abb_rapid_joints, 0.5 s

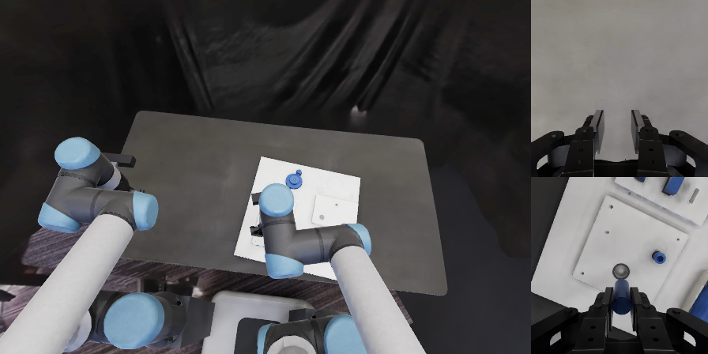R joints -168 -106 141 -126 -90 -5, 267 -54 98, 0 0 -100, 30 -95 0, 15. L joints -180 -109 136 -117 -90 0, 310 381 140, 0 -1 -100, 0 -100 1, 25. Camera 40 -42 951, 44 3 -90, 10 -100 2
T_ROB_R: MoveAbsJ [-167.9,-106.0,141.4,-125.6,-89.7,-5.0], vmax, fine, tool0;
T_ROB_R: g_MoveTo 14.7;
T_ROB_L: MoveAbsJ [-180.5,-109.4,136.1,-116.6,-90.2,-0.4], vmax, fine, tool0;
T_ROB_L: g_MoveTo 25.1;

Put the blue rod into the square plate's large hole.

T_ROB_R: MoveAbsJ [-167.7,-100.9,143.2,-132.4,-89.7,-4.8], vmax, fine, tool0;
T_ROB_R: g_MoveTo 0.5;
T_ROB_L: g_MoveTo 25.0;
